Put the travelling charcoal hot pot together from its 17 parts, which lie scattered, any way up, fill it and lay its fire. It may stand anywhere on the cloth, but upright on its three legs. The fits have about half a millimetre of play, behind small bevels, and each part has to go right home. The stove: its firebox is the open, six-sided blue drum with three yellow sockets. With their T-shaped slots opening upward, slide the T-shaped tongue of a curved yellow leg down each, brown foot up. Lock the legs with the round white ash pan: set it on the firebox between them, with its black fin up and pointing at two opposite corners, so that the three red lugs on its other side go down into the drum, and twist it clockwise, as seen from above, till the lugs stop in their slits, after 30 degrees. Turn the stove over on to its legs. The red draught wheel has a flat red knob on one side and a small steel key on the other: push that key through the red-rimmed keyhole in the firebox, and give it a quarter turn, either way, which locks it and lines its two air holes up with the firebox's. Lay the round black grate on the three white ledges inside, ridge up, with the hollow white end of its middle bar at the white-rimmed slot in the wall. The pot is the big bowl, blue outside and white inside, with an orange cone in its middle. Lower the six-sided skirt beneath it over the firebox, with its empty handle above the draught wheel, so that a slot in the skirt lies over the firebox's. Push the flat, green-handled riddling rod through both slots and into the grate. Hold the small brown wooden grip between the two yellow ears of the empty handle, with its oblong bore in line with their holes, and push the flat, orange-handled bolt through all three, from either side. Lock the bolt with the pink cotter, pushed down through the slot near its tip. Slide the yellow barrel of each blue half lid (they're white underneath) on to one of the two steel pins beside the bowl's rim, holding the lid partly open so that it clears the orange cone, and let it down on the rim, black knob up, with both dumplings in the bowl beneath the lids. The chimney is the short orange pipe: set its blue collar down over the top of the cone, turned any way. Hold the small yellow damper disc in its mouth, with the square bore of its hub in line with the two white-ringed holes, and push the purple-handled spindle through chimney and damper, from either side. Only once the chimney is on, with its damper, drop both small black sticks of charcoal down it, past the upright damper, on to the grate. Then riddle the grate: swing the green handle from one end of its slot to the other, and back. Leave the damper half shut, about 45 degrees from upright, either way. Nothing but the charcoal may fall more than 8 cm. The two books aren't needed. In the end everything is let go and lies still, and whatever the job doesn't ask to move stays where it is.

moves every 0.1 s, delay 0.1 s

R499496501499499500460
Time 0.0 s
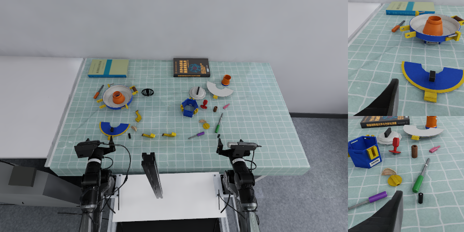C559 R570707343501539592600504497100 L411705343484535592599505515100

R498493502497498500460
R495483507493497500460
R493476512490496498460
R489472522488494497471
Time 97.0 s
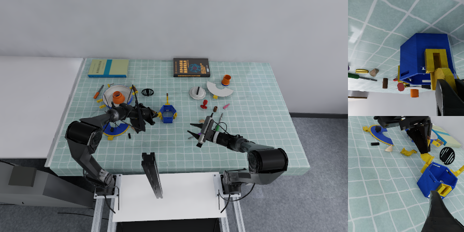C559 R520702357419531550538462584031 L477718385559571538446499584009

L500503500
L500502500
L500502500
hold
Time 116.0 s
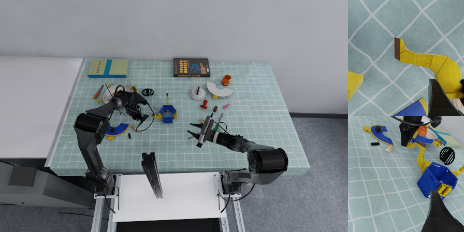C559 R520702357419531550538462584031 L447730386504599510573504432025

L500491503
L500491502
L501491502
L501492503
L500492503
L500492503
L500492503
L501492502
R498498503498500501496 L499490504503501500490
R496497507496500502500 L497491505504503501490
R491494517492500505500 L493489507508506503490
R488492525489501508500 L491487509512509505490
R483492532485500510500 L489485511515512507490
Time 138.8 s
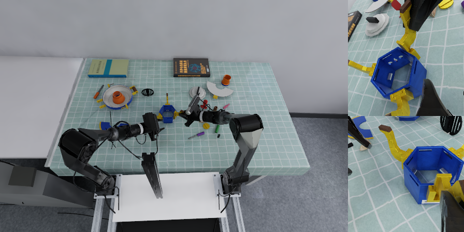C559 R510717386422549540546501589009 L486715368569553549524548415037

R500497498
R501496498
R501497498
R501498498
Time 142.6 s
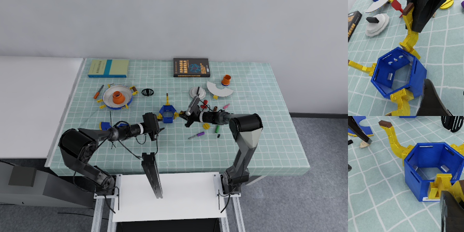C559 R510718386423550539546501589009 L486715368569553549524548415037

R500507500
R500507500
R499505500
R499504500
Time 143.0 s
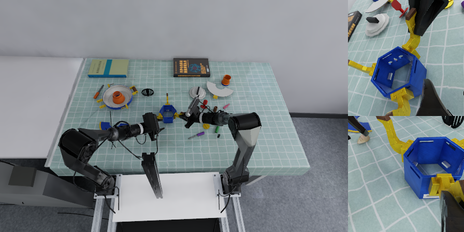C559 R510721386423551539546500589009 L486715368569553549524548415037

R499504500
R499504500
R499504499
R499502499
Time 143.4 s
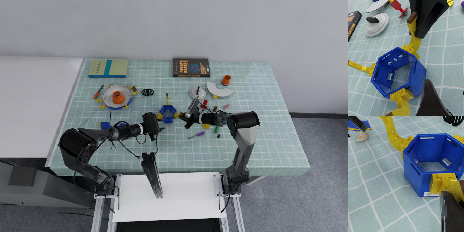C559 R510723386423551539546500589009 L486715368569553549524548415037

hold
hold
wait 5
R500501500500499500514
R500501500500499500512
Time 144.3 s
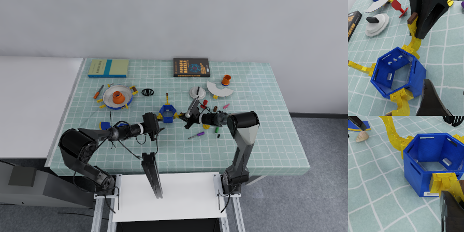C559 R510723386423550540546500589010 L486715368569553549524548415037

R500501500500499500509
R499498500
R499497500
R499496500
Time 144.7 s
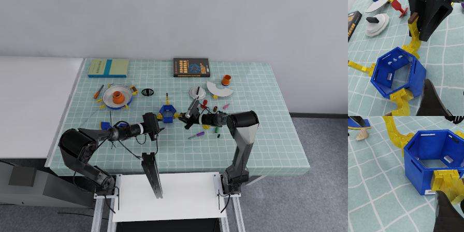C559 R510724386423551539546501589020 L486715368569553549524548415037

R499496500
R499497500
R502495499
R504493498
R510490495
R513487493
R512486494
R510487495
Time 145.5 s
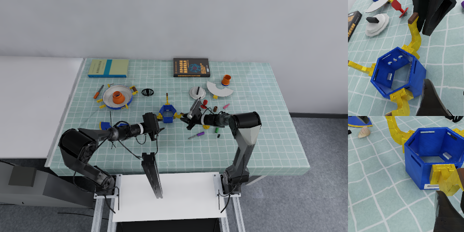C559 R513723384423551539545501589020 L486715368569553549524548415037

R509488495
R508488496
R507489496
R507489496
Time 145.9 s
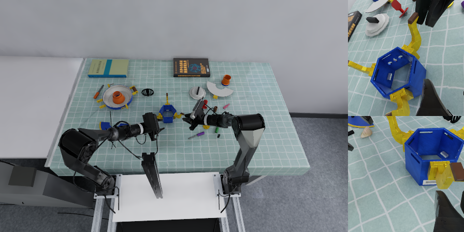C559 R516721383423551539545501589020 L486715368569553549524548415037

R507490496
R507490496
R504491498
R502492499
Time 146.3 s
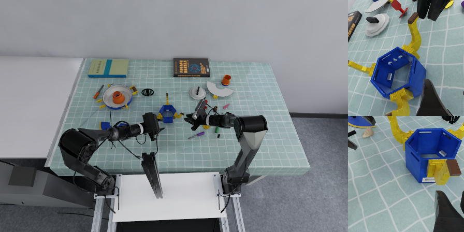C559 R518720382423550539545501589020 L486715368569553549524548415037

R501493499
R501494500
R501494500
R500494500
R500494500
R500494500
R500494500
R500494500
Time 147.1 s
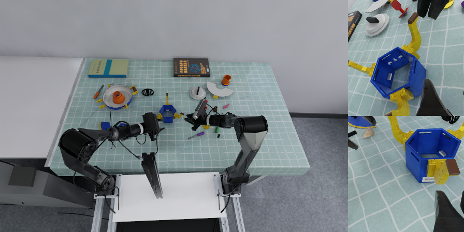C559 R518719381423550538545501589020 L486715368569553549524548415037

R500495500
R500497500
hold
hold
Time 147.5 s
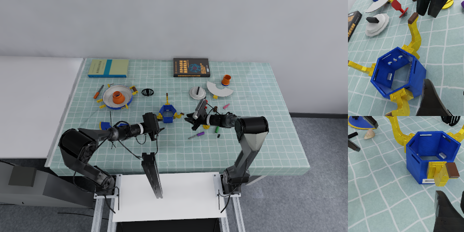C559 R518718381422550538545500589020 L486715368569553549524548415037

hold
R504498502500503499510
R507497504500505498510
R516494507500510495505
R525494511500515493500
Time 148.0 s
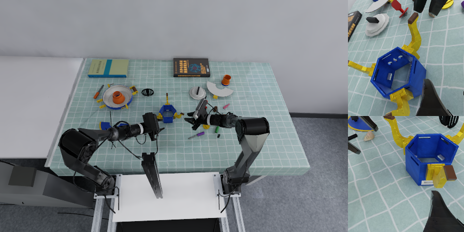C559 R519716381423550540546499589029 L486715368569553549524548415037

R533492514500521491500
R537491516500524491500
R535492523499525492500
R532494529498525493500
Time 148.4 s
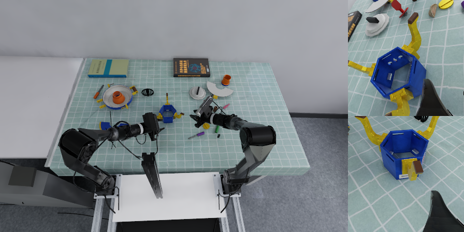C559 R528713385437555555562493578030 L486715368569553549524548415037

R527496536497526495500
R524495542498526496500
R520495541497526497500
R519499539495526497500
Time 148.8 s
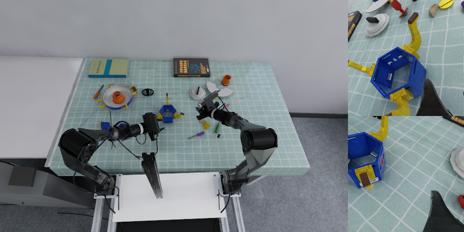C559 R537710396457559568580490559030 L486715368569553549524548415037

R518502534493526498500
R517503529492526499500
R515505524491525500500
R513505520491525500500
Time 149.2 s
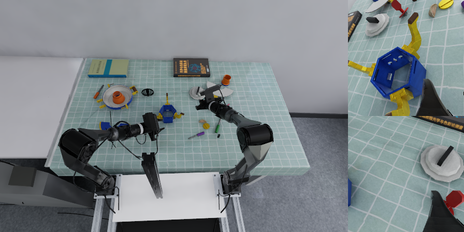C559 R542709407477564574593491536030 L486715368569553549524548415037

R510507514489524500500
R508507510488524501500
R504510510487523501500
R501511511487523501500
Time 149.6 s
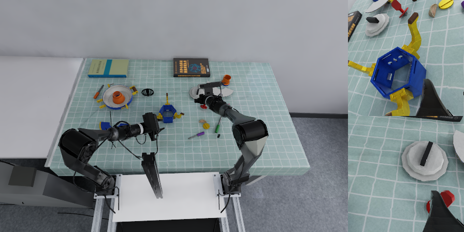C559 R545710412495570571599496511030 L487715368569553549524548415037

R495515519487521502500
R492517523487519503500
R492516518489515502500
R492517513490511502500
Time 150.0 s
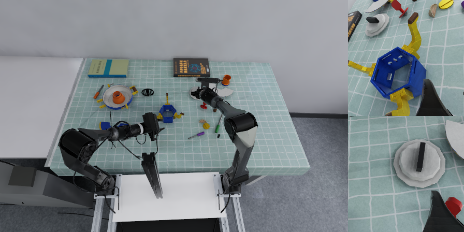C559 R543713419508578562599499489030 L487715368569553549524548415037

R491516510491508501500
R491515509492506501500
R491514506492505500500
R492512504493504500500
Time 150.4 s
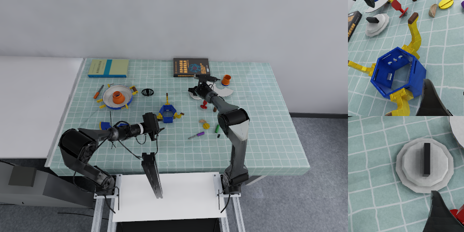C559 R541717424511583555598501480030 L487715368569553549524548415037

R494510502494503500500
R494509501495502500500
R494510501495502500500
R493510501495501500500
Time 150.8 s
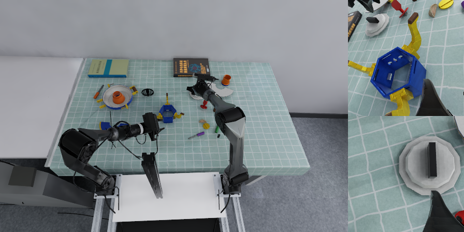C559 R539719426512585552597502476030 L487715368569553549524548415037

R493510500495501500500
R495507498496501499500
R496505497496500499500
R497504496497500499500
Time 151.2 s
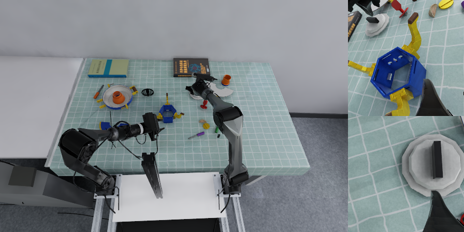C559 R538720427512586549597502474030 L487715368569553549524548415037

R498504497
R498505497
R498505497
R498505497
R498504497
R498504497
R498503497
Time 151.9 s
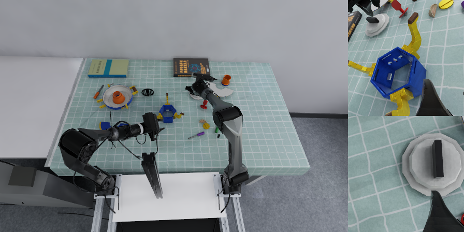C559 R538721427512587549597502474030 L487715368569553549524548415037

R499503497
R499503497
R498503497
R498503497
R499503498
R499503498
R499503498
R499502498
R499502498
R499502498
R499502498
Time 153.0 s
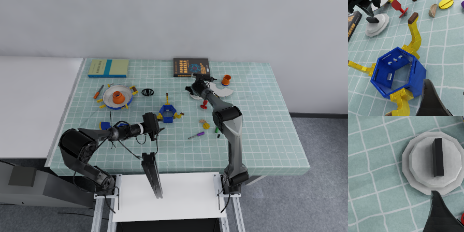C559 R538721427512587548597501474030 L487715368569553549524548415037

R499502498
R499501498
R499501498
R499501499
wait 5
R501502501
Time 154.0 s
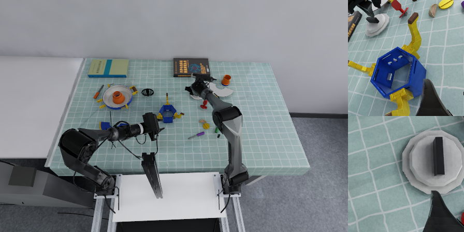C559 R537721427512587547597501474030 L487715368569553549524548415037

R503502504
R505504510
R506505515
R508508517
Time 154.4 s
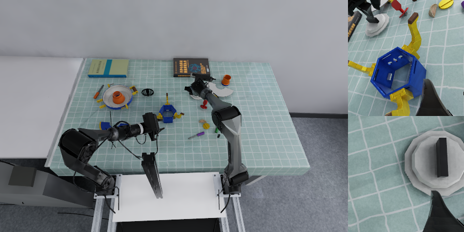C559 R537722428512587547597501475030 L487715368569553549524548415037

R509510518501501499500
R508508512
R506508510
R506508510
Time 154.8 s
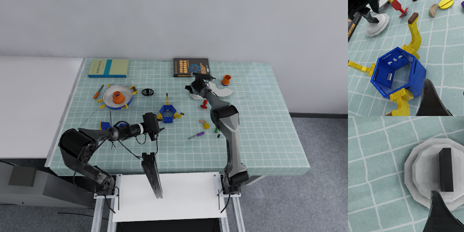C559 R538726432512587547597500475030 L487715368569553549524548415037

R506506510
R506506510
R505505509
R505504509
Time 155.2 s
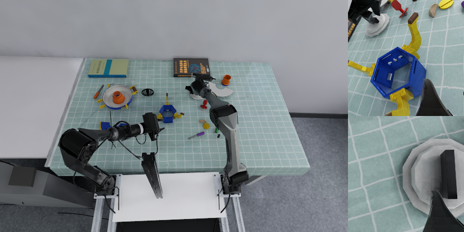C559 R539729434513588546597500474030 L487715368569553549524548415037

R504503508
R504502509
R503503509
R503502508
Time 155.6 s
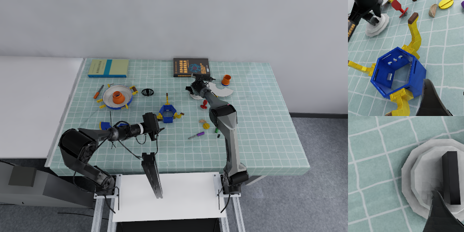C559 R539731435513588546597499474030 L487715368569553549524548415037

R503501507
R503498506
R503497506
R503497506
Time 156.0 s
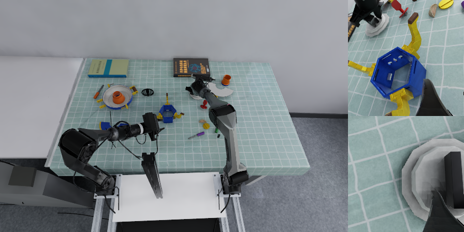C559 R539732436513588546597499474030 L487715368569553549524548415037

R503497506
R503497506
R504497506
R503497505
R504497505
R503497505
R503497505
R503497505
R503497505
R503497505
R503497505
R503497505
R503497504
R502498503
R501499502
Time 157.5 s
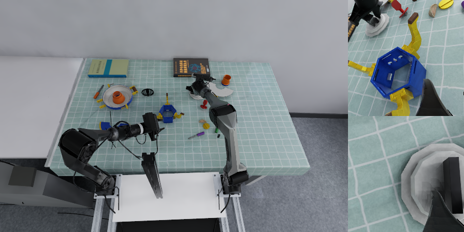C559 R540732437512587547597500474030 L487715368569553549524548415037

hold
hold
R500499501500500500470
R501499501500500500470
R501499500500500500485
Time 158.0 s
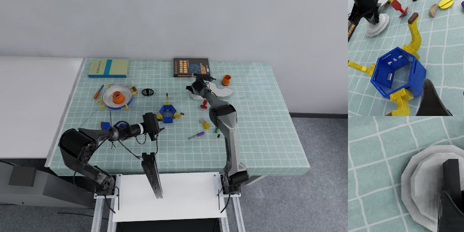C559 R540732437512587548597500474013 L487715368569553549524548415037

R501500499500500500491
R501500499500500500491
R501500499500500500491
hold
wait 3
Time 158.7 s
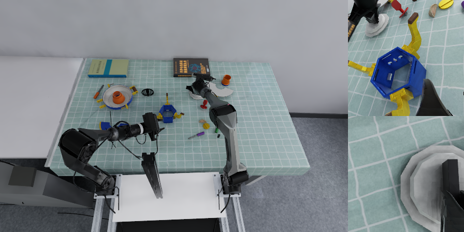C559 R540732437512587548597500475010 L487715368569553549524548415037

R499497499
R498494498
R498486497
R498478496
R498471495
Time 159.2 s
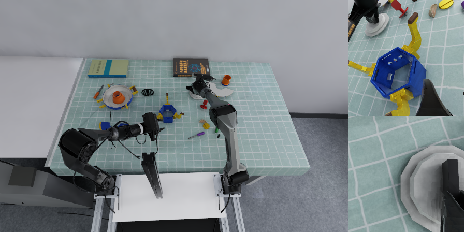C559 R540731437513587547597500475010 L487715368569553549524548415037

R497467496
R496471497
R495477498
R495484498
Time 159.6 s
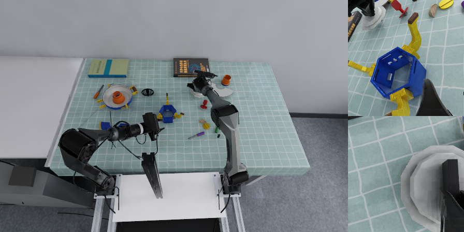C559 R541724436514587547597499474010 L487715368569553549524548415037

R494489499
R494491499
R494491499
R494491499
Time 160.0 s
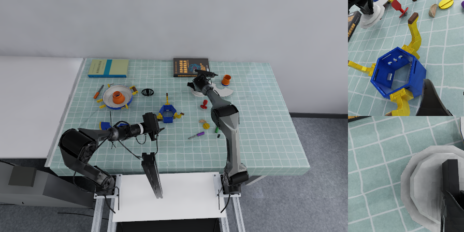C559 R541723436514587547597499474010 L487715368569553549524548415037

R494492499
R494492499
R494491499
R494492499
R494491499
R494491499
R494491499
R494491499
R489488497500497501491 L497496501500500499500
R485485495500495501491 L494493502
R477480489500492501491 L488487502501500497500
R471476484500489500491 L483480503502501496500
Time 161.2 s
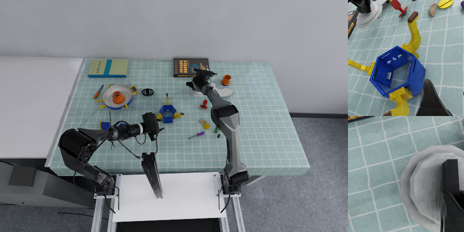C559 R538720435512587547597499477010 L486715368569553549524547415037

R474479485500490500491 L484481501503501497500
R473480482499489500491 L482484498
R473482479498488500491 L480485496
R471481476498487499491 L477486494
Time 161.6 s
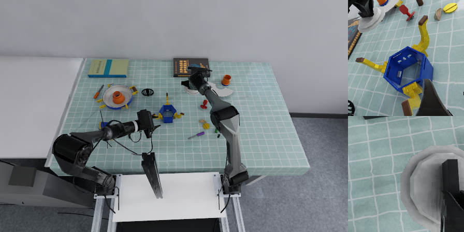C559 R529711431505587549599500489010 L481709369571550550525548416037

R470479474498486499491 L477490492499500501500
R470478473498486500491 L478493491
R471478473498486500491 L478495491498500502500
R472479472499486500491 L482497492498500502500
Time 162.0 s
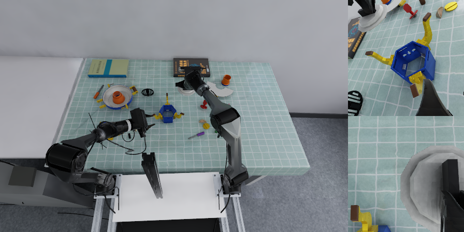C559 R519704423498587549600500505010 L474705368571550550525548416037

R473479471499485500491 L487499493498500502500
R473479470499485500491 L489500494
R474480469499485500491 L493500495
R475480468499485500491 L495500496
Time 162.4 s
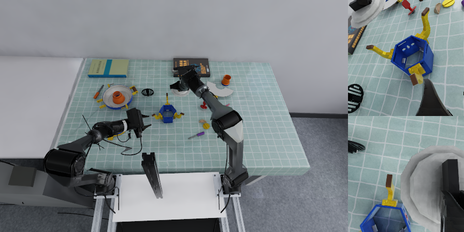C559 R510695415489587548598500522010 L470704367570552549524547415037

R476481467499485500491 L497500497
R475486465499484500491 L497500498
R474490464500482500491 L497500498
R481496474499487500491 L498500498
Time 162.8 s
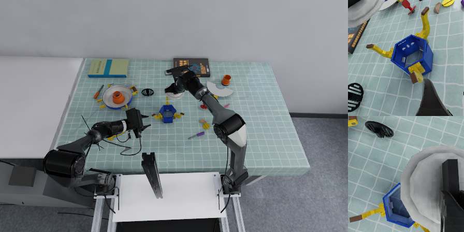C559 R502689404481587545592500539010 L469704367570552549524547415037

R484513480500490500491 L498500498
R485527484500492501491 L497500498
R488526489500494501491 L497500498
R489529492501495502491 L497500498
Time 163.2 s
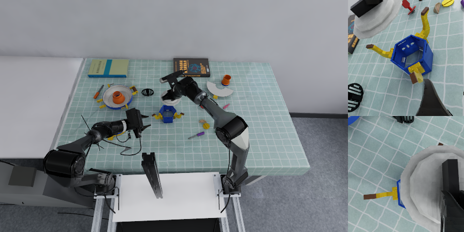C559 R497693397477588541587499550010 L469704367570552549524547415037

R491529493502496502491 L498500498
R492530494502496502491 L498500498
R493522496502497502491 L498500498
R494517498502498502491 L497500498
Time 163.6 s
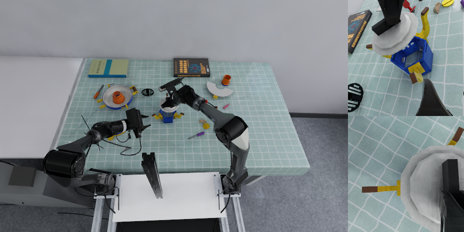C559 R496703394475588540584499554010 L469704367570552549524547415037

R495515498501498502491 L497500498
R495515498 L497500498
R496514498 L498501499
R496512499 L498501499
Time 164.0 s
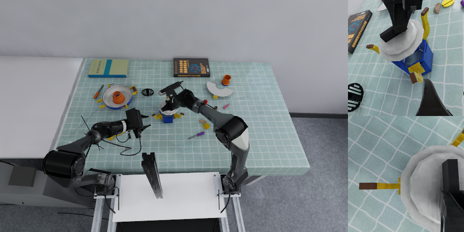C559 R495707393474588541583499555010 L469704367570552549524547415037

R496511500 L498501498
R496511500 L498501498
R496513501 L498501499
R497512501 L498500499
